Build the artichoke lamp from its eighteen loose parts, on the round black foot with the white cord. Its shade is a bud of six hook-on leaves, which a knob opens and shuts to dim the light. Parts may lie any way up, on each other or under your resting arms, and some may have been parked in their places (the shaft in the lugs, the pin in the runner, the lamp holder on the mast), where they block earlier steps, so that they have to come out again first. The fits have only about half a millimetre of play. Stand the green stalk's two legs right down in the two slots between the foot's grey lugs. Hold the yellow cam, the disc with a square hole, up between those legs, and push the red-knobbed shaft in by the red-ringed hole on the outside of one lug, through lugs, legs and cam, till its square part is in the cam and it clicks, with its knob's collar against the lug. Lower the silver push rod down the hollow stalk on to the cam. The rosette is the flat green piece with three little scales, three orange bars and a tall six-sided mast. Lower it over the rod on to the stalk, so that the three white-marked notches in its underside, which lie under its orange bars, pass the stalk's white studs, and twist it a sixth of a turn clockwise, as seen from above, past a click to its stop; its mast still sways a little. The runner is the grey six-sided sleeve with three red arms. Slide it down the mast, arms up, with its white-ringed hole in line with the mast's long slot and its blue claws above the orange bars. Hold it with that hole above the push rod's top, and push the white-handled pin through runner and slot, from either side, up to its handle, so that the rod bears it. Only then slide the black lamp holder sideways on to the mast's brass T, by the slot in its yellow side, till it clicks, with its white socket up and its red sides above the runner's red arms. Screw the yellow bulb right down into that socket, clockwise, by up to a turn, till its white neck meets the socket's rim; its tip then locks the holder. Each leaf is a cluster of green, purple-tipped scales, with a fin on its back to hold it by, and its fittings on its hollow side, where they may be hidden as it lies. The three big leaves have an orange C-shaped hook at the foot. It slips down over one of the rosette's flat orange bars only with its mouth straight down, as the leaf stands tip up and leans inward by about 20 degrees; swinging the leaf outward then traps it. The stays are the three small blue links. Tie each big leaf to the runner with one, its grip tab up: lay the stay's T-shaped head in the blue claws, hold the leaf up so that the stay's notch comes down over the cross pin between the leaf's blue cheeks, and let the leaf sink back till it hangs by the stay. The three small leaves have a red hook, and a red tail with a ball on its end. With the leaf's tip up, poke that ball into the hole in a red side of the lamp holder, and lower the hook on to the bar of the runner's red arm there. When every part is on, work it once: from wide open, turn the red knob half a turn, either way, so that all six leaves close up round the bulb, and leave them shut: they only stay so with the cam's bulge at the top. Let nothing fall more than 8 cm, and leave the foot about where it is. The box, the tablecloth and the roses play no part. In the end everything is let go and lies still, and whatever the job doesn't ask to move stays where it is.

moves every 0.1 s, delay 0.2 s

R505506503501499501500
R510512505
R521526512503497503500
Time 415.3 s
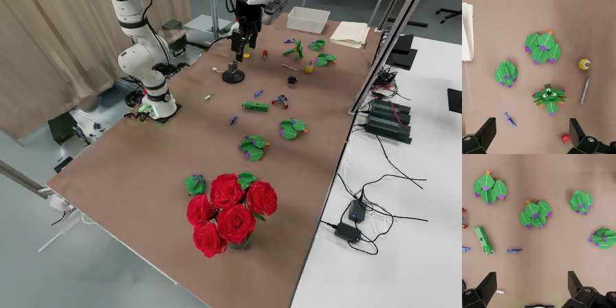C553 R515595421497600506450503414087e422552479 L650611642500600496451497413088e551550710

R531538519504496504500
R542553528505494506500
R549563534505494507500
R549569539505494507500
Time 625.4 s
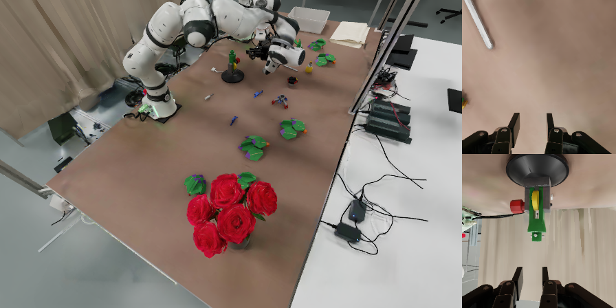C553 R526659556434526570428503431028e470589483 L569702619512597521415521452035e526556686

R499494505 L554505470487483506500
R499494504 L550503473488485504500
R499495504 L547503476489487503500
R499495504 L541503478491489501500
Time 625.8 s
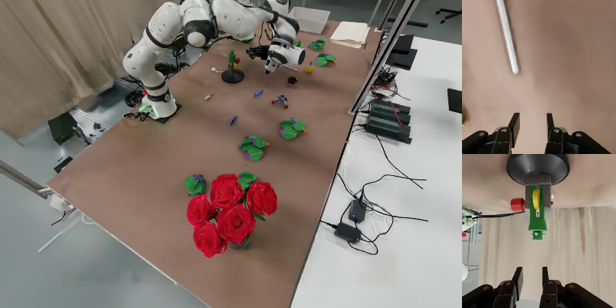C553 R526658556434525570428503431028e470589483 L585702615502600510425508434035e532558682

R499495504 L536503480492491500500
R499495504 L528503481494494500500e508510485
R499495504 L523504482495496500500
R499496503 L516504483496498499500
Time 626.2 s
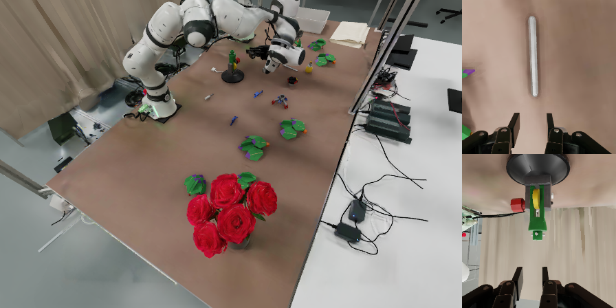C553 R526658556434525571428503431028e470589483 L593702613499600503432502426035e535559681

R499498502 L512504484497499499500
L508504485
L506505485
L506505485
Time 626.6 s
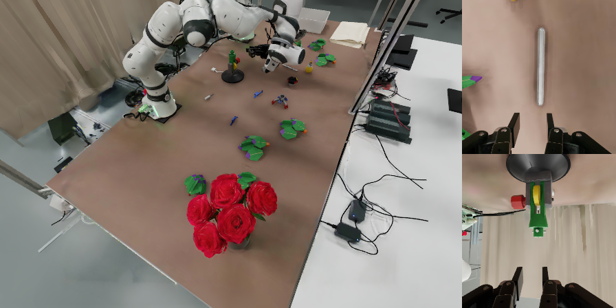C553 R526657557434524571427502431028e470588483 L596702613499600501434500424035e537559681

L506505485
L507504485
L507504486
L507505488
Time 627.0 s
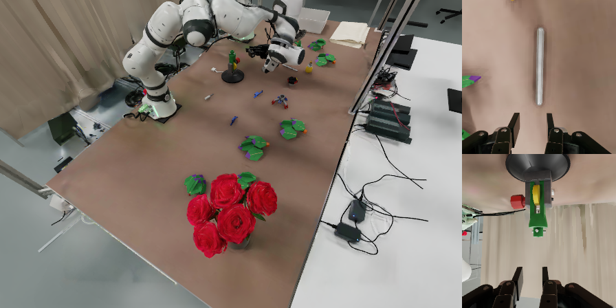C553 R526657557434524571427502432028e469588483 L596702612499600501435500424035e537559680

L506504490
L505504491
L505503491
L505503491
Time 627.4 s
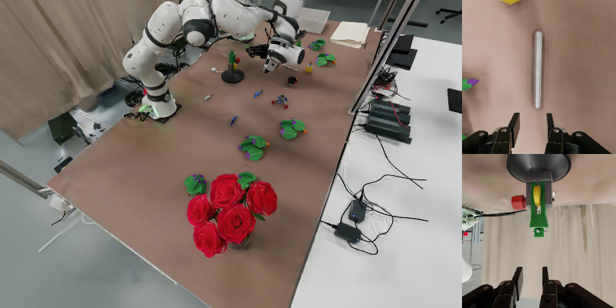C553 R526657557434525571427502432028e469588483 L596702611499600501434500424035e537560679

L505503491
L505503491
L505503491
L505503493
L503502495
L502501498
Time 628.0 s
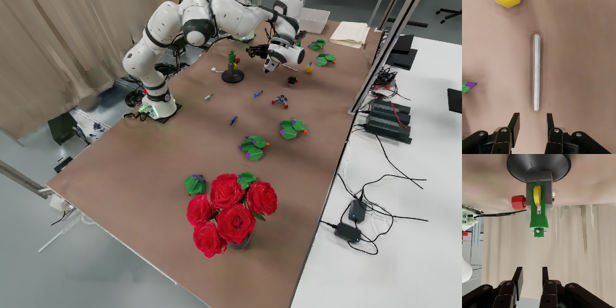C553 R526657557434525571427502432028e469588483 L597703609500600500434500425035e536560678

hold
hold
L499498500
L499498500
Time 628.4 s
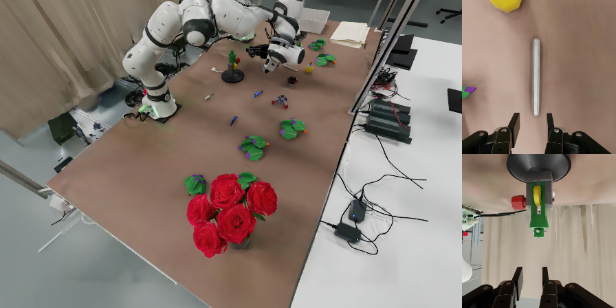C553 R526657557434525571427502432028e469588483 L598703609500600500434500425035e536561677

L498498500
L498498501
L498499501
L498499501
L498499501
L498499501
L498499501
L498499501
L498499501
L498499501
L498499501
L498499501
L498499501
L498499501
L499499501
L499499501
L499499501
L499499501
L499499501
L499499501
L499499501
L499499501
L499507501499501502500
L499515501499501503500
L500522502499502503500
L503525502499502502500
L505524502
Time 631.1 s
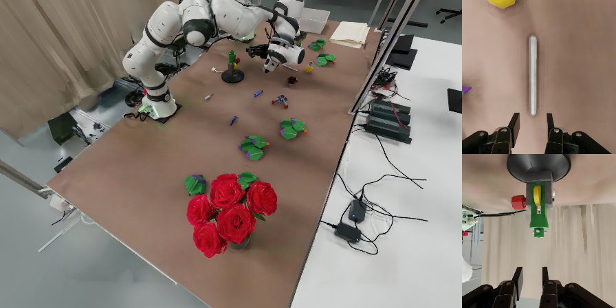C553 R526657557434525571427502432028e469588483 L596705609496600498433496426035e537562676

L505523501
L505522499
L504520498
L505517498
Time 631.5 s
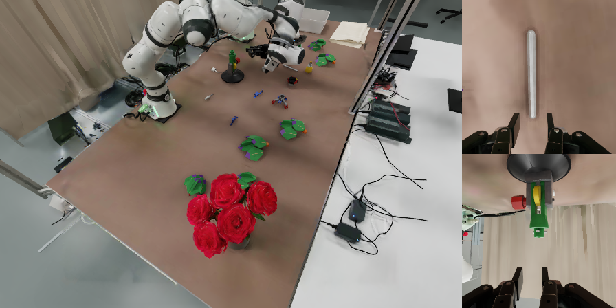C553 R526657557434525571427502432028e469588483 L596710610495600496433494426035e539563674

L506516498
L506516498
L506517497
L506517497
